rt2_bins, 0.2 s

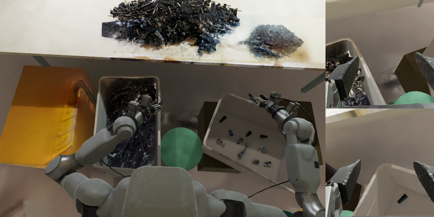R 549 -464 50, 75 28 -61, 11 -95 -30, 71. L 501 56 35, 70 -39 -60, -37 -91 17, 71. Camera 61 -3 1087, 35 2 -94, 6 -100 0

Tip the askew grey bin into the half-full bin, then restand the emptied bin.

0 130 110 122 136 146 127 76 123 108 119 126 143 119 77
